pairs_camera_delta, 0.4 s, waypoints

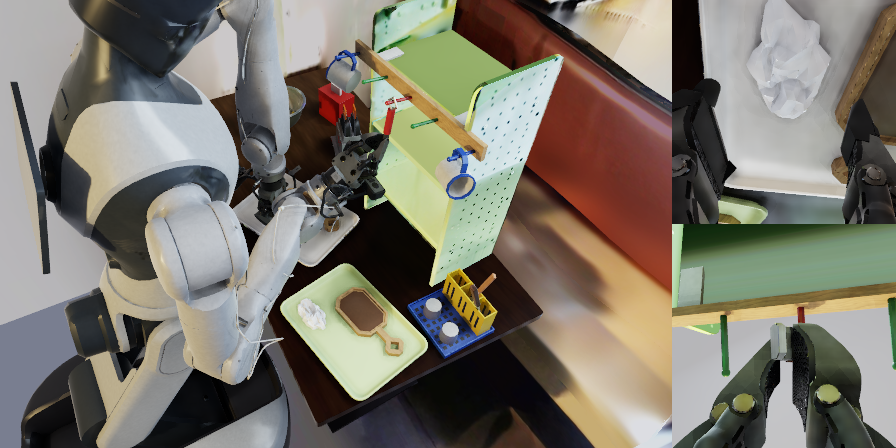R 97 -171 1048, 75 -63 -22, -53 -76 38, 6. L -157 -27 1359, 0 65 76, 46 -68 58, 65. Camera 1077, 0 -65 -76

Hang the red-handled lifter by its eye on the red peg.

R: position x=+11 y=-3 z=+6 rotation rx=+0.1 ry=+0.1 rz=+0.0 grip=-6 | L: position x=+0 y=+0 z=+0 grip=+1
